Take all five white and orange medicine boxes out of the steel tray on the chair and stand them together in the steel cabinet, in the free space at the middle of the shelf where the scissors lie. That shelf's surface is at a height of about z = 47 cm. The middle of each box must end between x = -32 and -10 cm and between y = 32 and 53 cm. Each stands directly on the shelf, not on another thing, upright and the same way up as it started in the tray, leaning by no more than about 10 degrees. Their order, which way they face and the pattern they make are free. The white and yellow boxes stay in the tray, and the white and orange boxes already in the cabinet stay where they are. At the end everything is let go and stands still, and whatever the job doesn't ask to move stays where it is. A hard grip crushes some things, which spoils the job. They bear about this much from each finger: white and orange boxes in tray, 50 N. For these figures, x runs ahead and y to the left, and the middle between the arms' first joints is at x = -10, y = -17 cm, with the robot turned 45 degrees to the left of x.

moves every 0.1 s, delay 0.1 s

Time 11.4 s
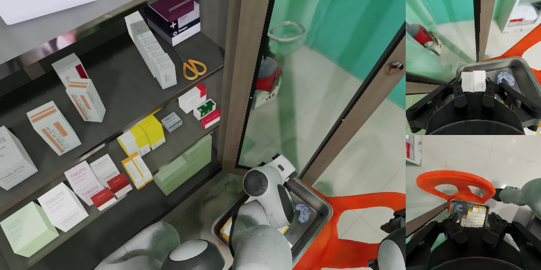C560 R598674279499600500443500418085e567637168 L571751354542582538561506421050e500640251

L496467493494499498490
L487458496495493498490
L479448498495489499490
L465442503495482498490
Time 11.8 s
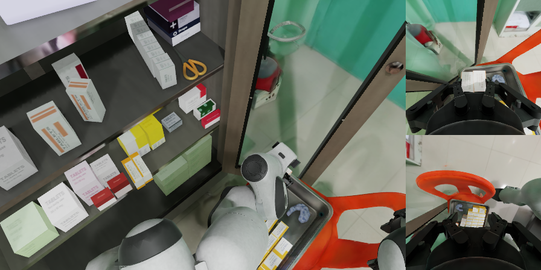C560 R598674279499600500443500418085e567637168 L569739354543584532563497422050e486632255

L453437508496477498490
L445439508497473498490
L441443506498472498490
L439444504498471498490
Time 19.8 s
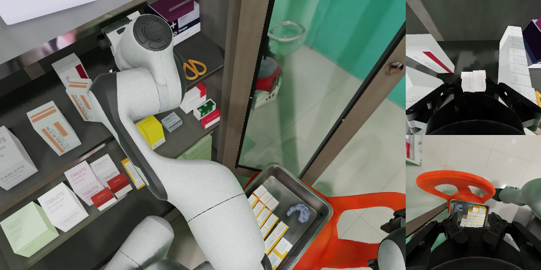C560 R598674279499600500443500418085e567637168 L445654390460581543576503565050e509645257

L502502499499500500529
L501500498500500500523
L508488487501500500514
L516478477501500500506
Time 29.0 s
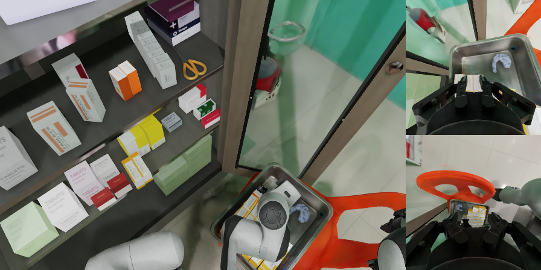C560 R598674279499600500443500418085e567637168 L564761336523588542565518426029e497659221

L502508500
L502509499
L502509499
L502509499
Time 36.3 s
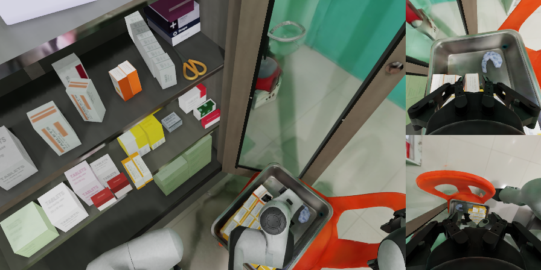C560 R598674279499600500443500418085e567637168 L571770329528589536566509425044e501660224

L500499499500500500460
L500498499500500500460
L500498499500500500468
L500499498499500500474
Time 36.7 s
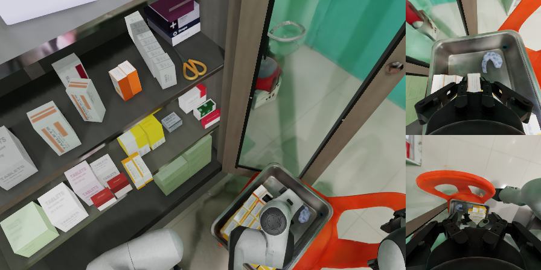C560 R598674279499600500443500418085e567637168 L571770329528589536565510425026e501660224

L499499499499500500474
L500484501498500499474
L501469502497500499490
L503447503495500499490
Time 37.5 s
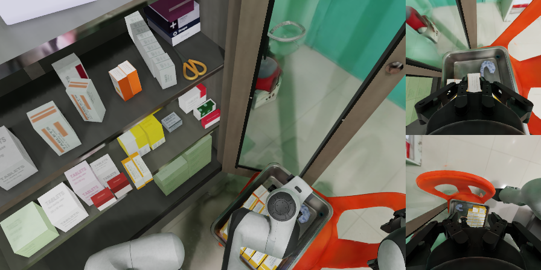C560 R598674279499600500443500418085e567637168 L573746331529590531566505425026e490651224

L480430509495492498490
L465437514498488499490
L453443518501485499490
L450453518503484500490
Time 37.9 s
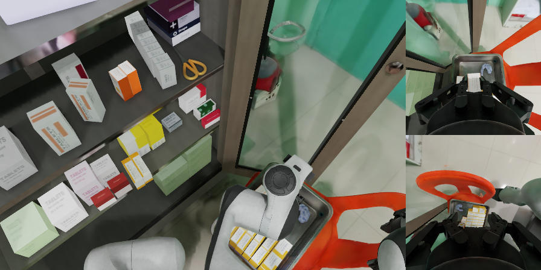C560 R598674279499600500443500418085e567637168 L567729335529592527572498430026e483648223

L452461515505485500490
L456466513505486500490
L468474508505489500490
L462468509505487500490
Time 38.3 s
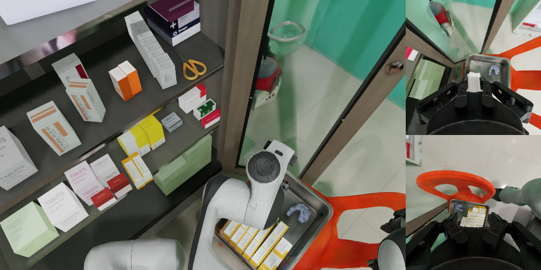C560 R598674279499600500443500418085e567637168 L553719341524592531581498442026e479651218

L454461512505484500490
L444452513505480499490
L438447514505478499490
L436445512504476499490
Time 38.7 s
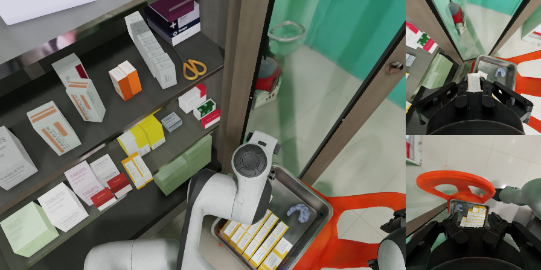C560 R598674279499600500443500418085e567637168 L539711345519592536590499456026e479656214

L436444511504475499490
L437443509504475499490
L438442507504474500490
L441440505503474500490
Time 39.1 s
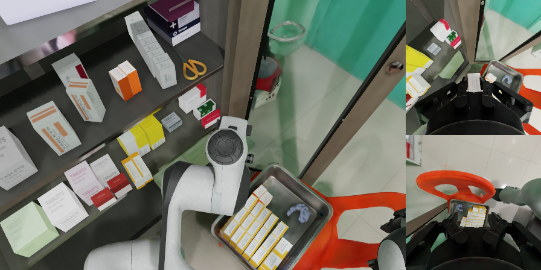C560 R598674279499600500443500418085e567637168 L519698349511591539598497480026e482662210

L442439503503474500490
L444438502503474500490
L444438502502474500490
L445438501502474499490
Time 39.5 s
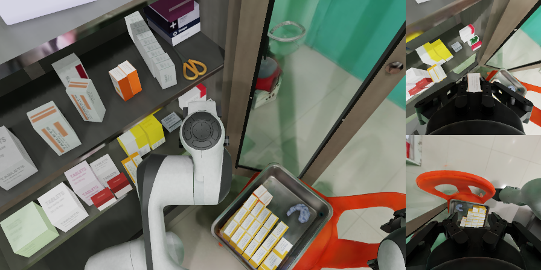C560 R598674279499600500443500418085e567637168 L499683351500591541600497507026e489665212

L445438500501474499490
L446437499501474499490
L447437500500474499490
L448437501499474499490
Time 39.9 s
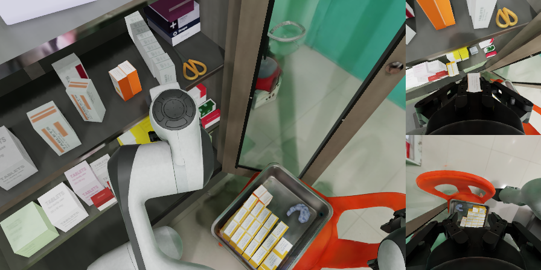C560 R598674279499600500443500418085e567637168 L480668352490591540594495534026e498663219

L449437501499474499490
L455441502499476499490
L461446502499479499490
L478460501499487499490
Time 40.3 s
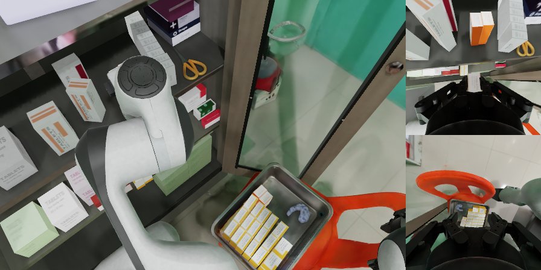C560 R598674279499600500443500418085e567637168 L462654352481592535581495558026e504656230

L494472500500493499490
L505481499
L510485497
L510487496
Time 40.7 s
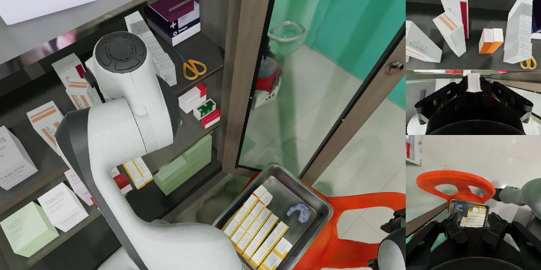C560 R598674279499600500443500418085e567637168 L456649353480593532575494565026e504651237

L510487496
L509489496
L506493497
L503497498
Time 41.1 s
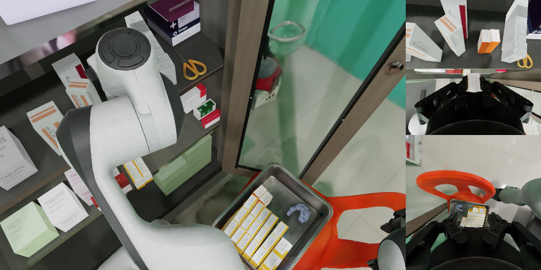C560 R598674279499600500443500418085e567637168 L458646352480592532576494565026e504651237

hold
L500503501
L500503502
L501503502
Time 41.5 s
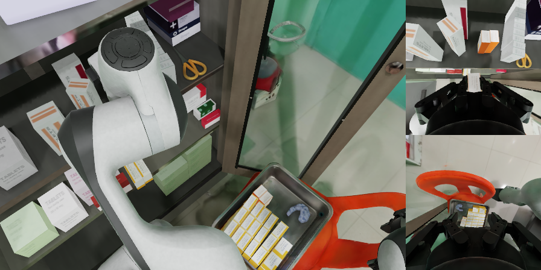C560 R598674279499600500443500418085e567637168 L458645351479592533575494565026e505652237

L501503501
L501502501
hold
hold
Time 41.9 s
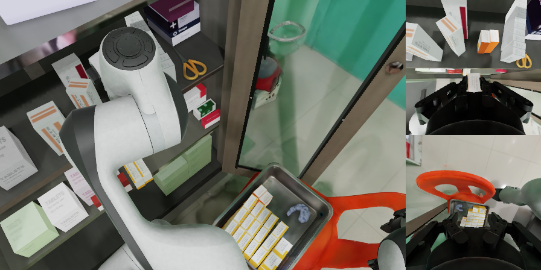C560 R598674279499600500443500418085e567637168 L458645352479592533575494566026e506652237

hold
hold
hold
hold
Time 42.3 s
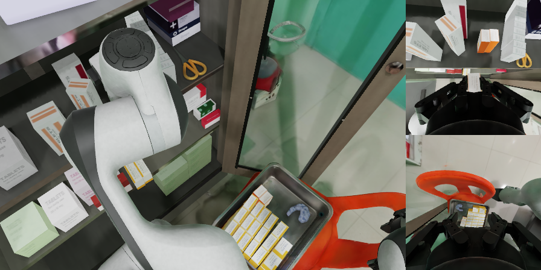C560 R598674279499600500443500418085e567637168 L458646352479592533576494565026e506652237

hold
hold
L491502510501500501490
L483504520502500502490
L474507530503500502490
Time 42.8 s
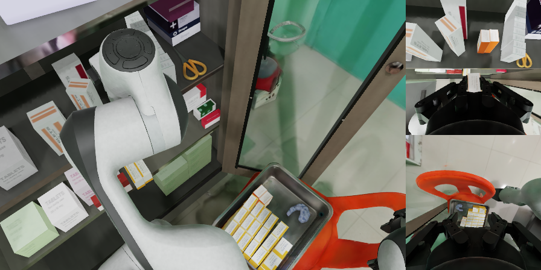C560 R598674279499600500443500418085e567637168 L458646352479592533576494565026e506652238

L472509536502500502490
L475509534
L479508531501500501490
L484507527
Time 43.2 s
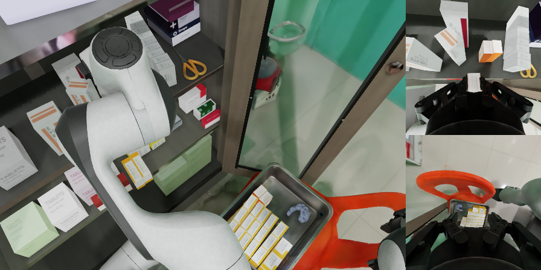C560 R598674279499600500443500418085e567637168 L450648360476590536575494565026e507650241

L487505523501501501490
L490505520
L493504517
L495503514
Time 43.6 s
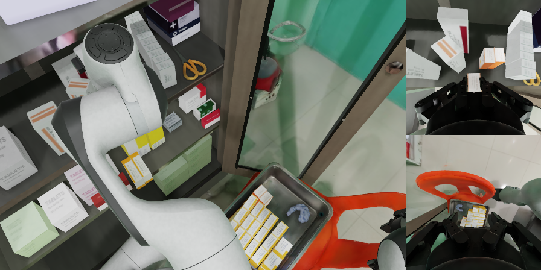C560 R598674279499600500443500418085e567637168 L445650365475590537576494565026e506648245

L497504512
L498506511500501501490
L498508511
L498509510
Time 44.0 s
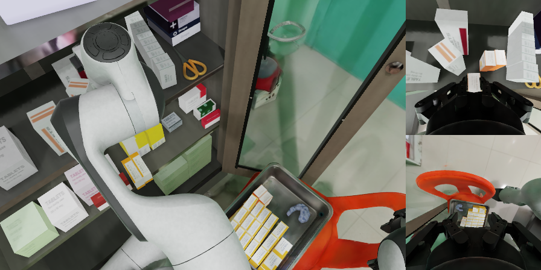C560 R598674279499600500443500418085e567637168 L444651367475589537576494565026e506647246

L499508509
L500505507
L501502507
L501501506
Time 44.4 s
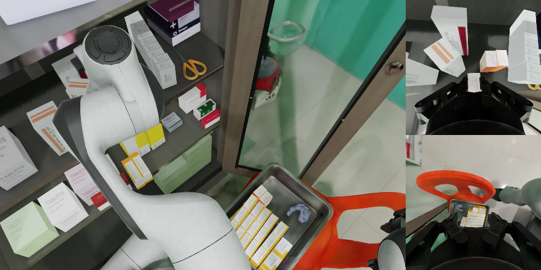C560 R598674279499600500443500418085e567637168 L443653368474589537576495565025e506647246

L501501506
L501501506
L501501505
L501501504
L501501503
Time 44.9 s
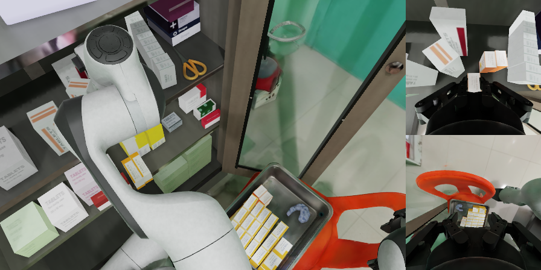C560 R598674279499600500443500418085e567637168 L443653369474589537576495565025e506647246

L501501502
L501501502
hold
hold
hold
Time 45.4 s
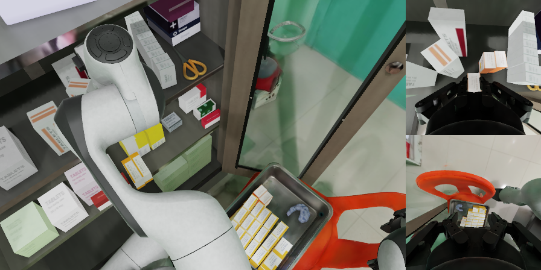C560 R598674279499600500443500418085e567637168 L443653370474589538576495564025e506647246

L501501500500500499521
L501501499500499499521
L501500498500499499521
L501499497500499500515
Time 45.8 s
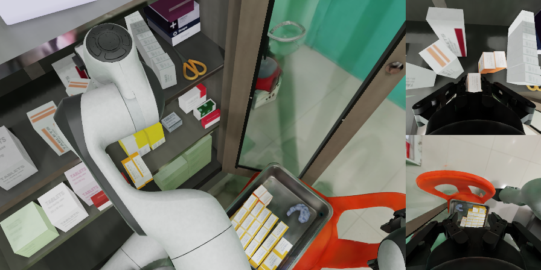C560 R598674279499600500443500418085e567637168 L443653370475589537576495564036e505646247

L509490487501499500507
L517481477
L526477466500502500500
L532474458499505500500
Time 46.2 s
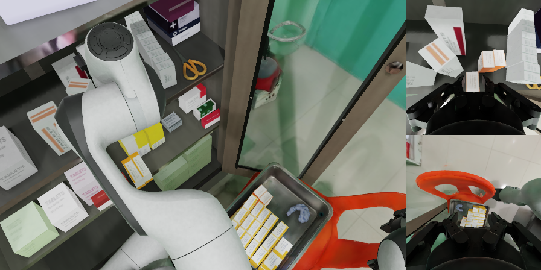C560 R598674279499600500443500418085e567637168 L446652368475590536577495564047e506647245

L532477458499507500500
L533485457497514501500
L533493457495519501500
L526498464496517500500
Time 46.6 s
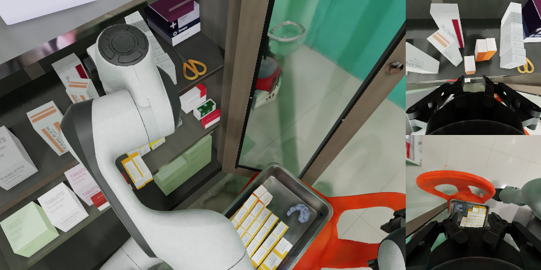C560 R598674279499600500443500418085e567637168 L456647358478591536583498556047e506651240

L528508471496518500500
L531516477497520500500
L529521482497518499500
L530528487498518499500
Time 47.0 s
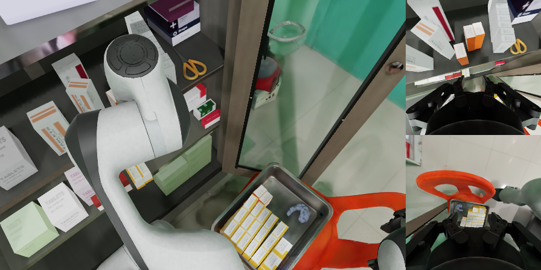C560 R598674279499600500443500418085e567637168 L464649353484592535591500542047e504653234

L530533491499517499500
L532537495500517499500
L525530496501513500500
L524530498502513500500
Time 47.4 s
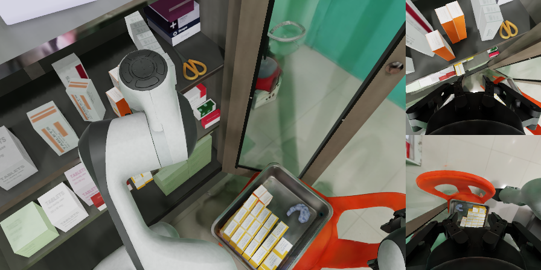C560 R598674279499600500443500418085e567637168 L473657352492594534596498527047e502655229

L525530500503514500500
L528533501503516500500
L522528500503513500500
L523529500502514500500
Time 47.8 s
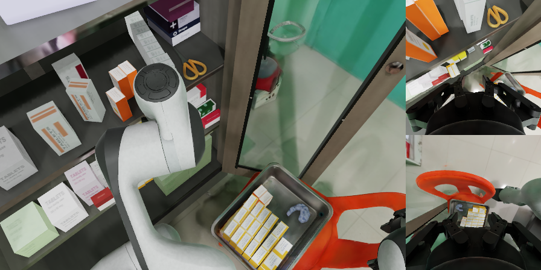C560 R598674279499600500443500418085e567637168 L482666354498594534599497513047e500657226

L525530501503515500500
L529533502503516500500
L523528501503513500500
L523529500502513500500
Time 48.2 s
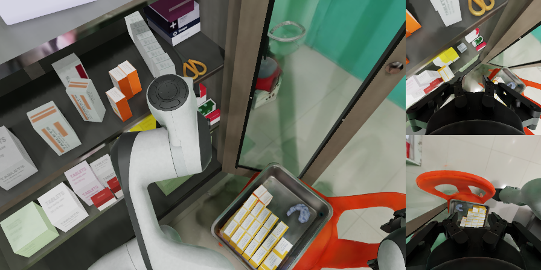C560 R598674279499600500443500418085e567637168 L490675355504594533600496499047e498658223

L524530500502514499500
L528533501503516499500
L522528500503513499500
L523529499502513500500
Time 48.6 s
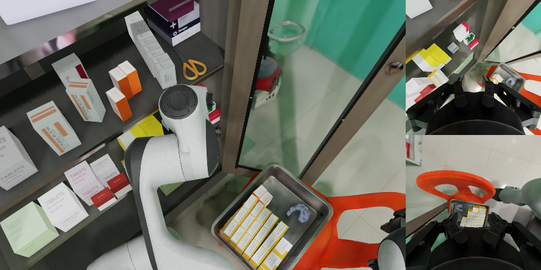C560 R598674279499600500443500418085e567637168 L499685356510594532599495485047e496659221

L524530499502513499500
L529534499502515499500
L523528499502512499500
L523530498502512499500
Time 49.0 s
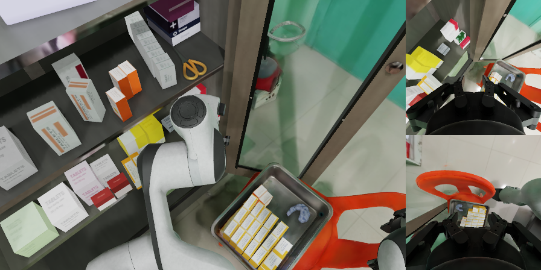C560 R598674279499600500443500418085e567637168 L506693357514594531597494475047e494659219

L525531497502513499500
L528535497503514499500
L523529497502511500500
L523530495502511500500
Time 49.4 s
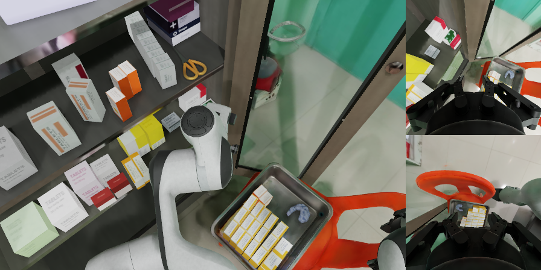C560 R598674279499600500443500418085e567637168 L514703356518594530593494464047e492659218

L524531495503512499500
L527535494503513499500
L522529494503510499500
L522530492502510499500
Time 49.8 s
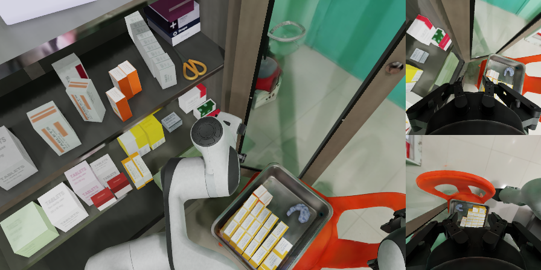C560 R598674279499600500443500418085e567637168 L521712355521593529589494455047e490658218

L523531492503510499500
L526535491503511499500
L520529492503510500500
L521530490503510500500
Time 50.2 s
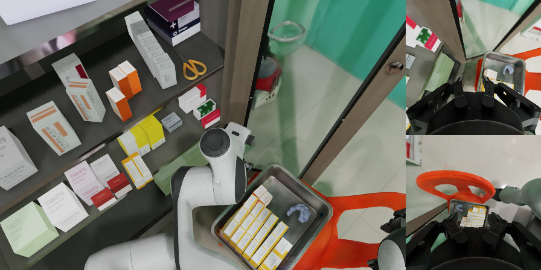C560 R598674279499600500443500418085e567637168 L529722353524593528585494447047e489657218

L522531490503510499500
L525535488504510499500
L520529490503508500500
L520530488503508500500
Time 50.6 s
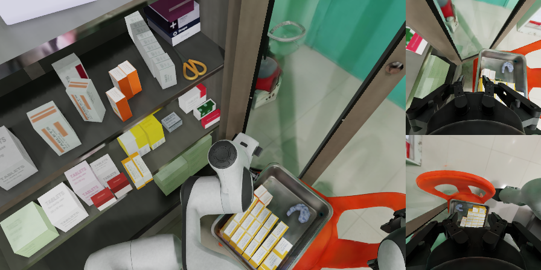C560 R598674279499600500443500418085e567637168 L537733350527592528580495440047e489655220

L521530488503509500500
L524534487504509499500
L519528488503508499500e501494506
L519529488503508500500e504496506
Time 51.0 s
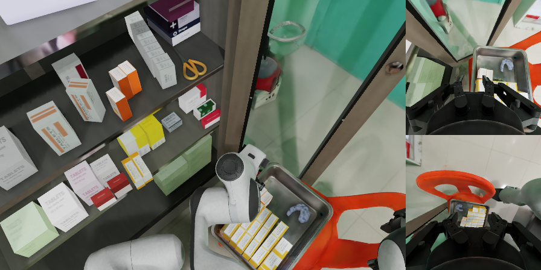C560 R598674279499600500443500418085e567637168 L542741347529591528576496435047e489654221

L519528489504507500500
L520528491504507500500
L520525492504506500500
L515515497503505500500
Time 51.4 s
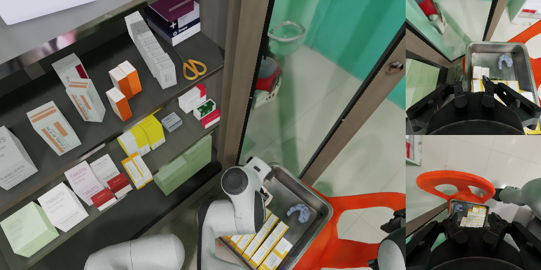C560 R598674279499600500443500418085e567637168 L548751342531591528572497430047e491654222

L513511499503504500500
L512509500503504499500
L512509499503504499500
L510509499502504500500
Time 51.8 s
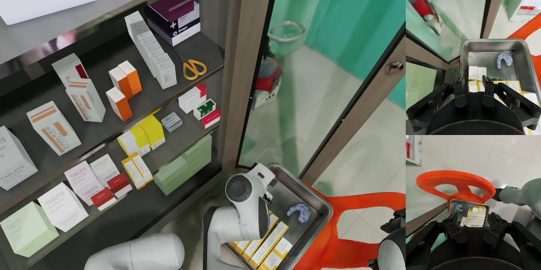C560 R598674279499600500443500418085e567637168 L551756340532590529570498428047e493655222

L509507499502503500500
L509505500502503500500
L508504501502503500500
L508504500502503500500
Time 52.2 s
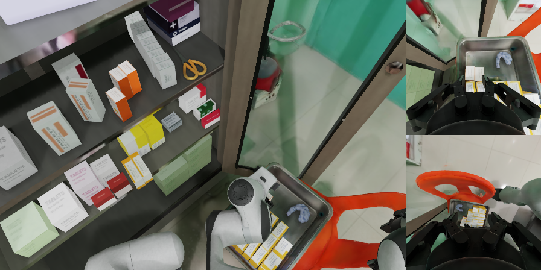C560 R598674279499600500443500418085e567637168 L553759339532590529568499427047e495656223

L507504501502503499500
L506502502502502499500
L504500503
L503498504
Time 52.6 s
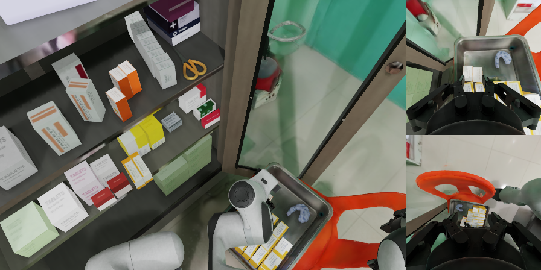C560 R598674279499600500443500418085e567637168 L554761338533590529567499426047e496656223

L503497504
L503497503
L502498502
L502499501
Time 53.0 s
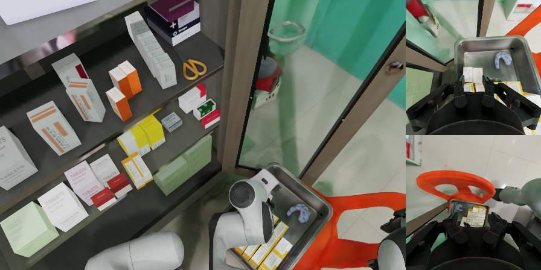C560 R598674279499600500443500418085e567637168 L555761339534589530567499426047e496656223

hold
hold
hold
hold
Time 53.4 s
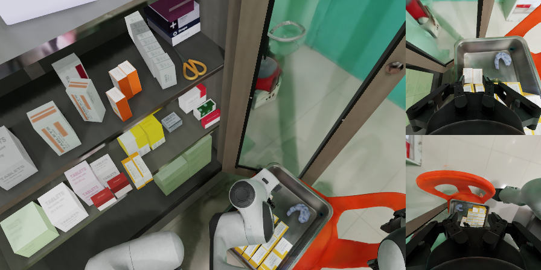C560 R598674279499600500443500418085e567637168 L555760339534589530566499425047e496655224

hold
L503502504501502501531
L506504508501503501531
L509509511500504500528
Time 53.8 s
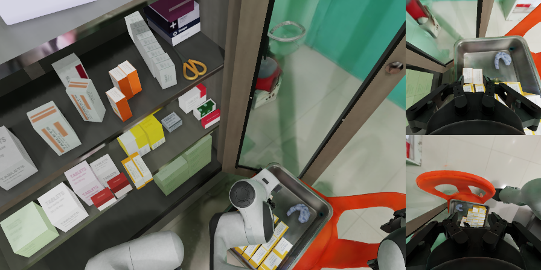C560 R598674279499600500443500418085e567637168 L555761339534589529566500425054e497655225

L511512513500504500521
L509517510500503500512
L507518506
L504518502
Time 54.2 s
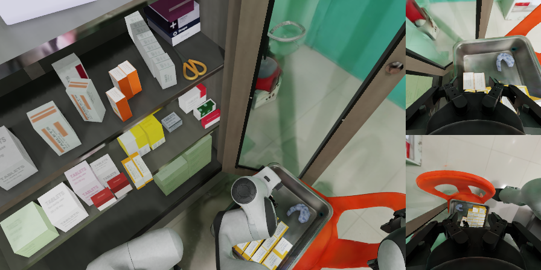C560 R598674279499600500443500418085e567637168 L558764342535589529563500423078e502657228

L502512501
L501510501
L501509502
L500510503
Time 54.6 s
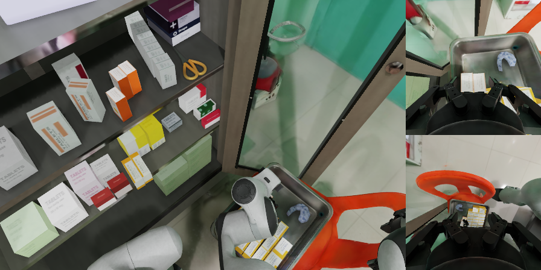C560 R598674279499600500443500418085e567637168 L559768342536589528563499422078e505658230

L500510503
L499511504
L499509504
L499506504
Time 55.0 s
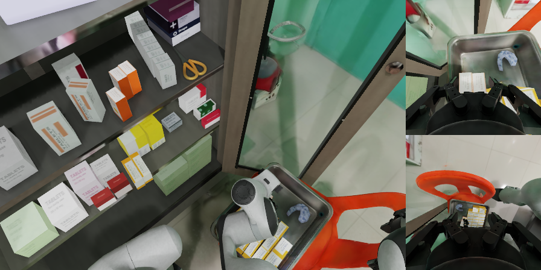C560 R598674279499600500443500418085e567637168 L559771342536589527563498422078e506658230

L499504504
L499502504
L499502504
L498502504
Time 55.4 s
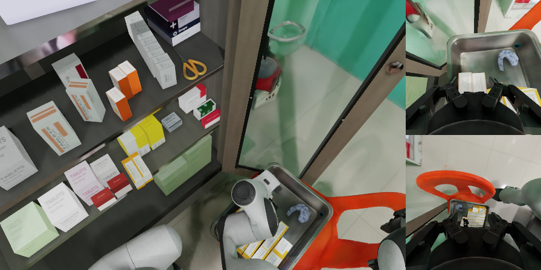C560 R598674279499600500443500418085e567637168 L559771342536589528563499422078e507660230

L499502503
L499502502
hold
hold
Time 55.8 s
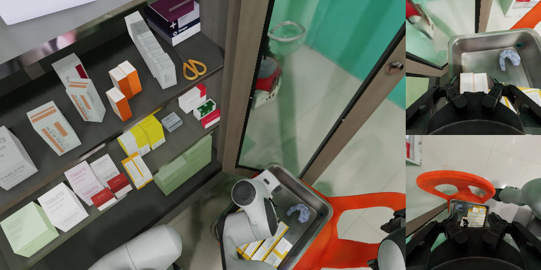C560 R598674279499600500443500418085e567637168 L559772343535589529562501422078e508662229

hold
hold
hold
hold
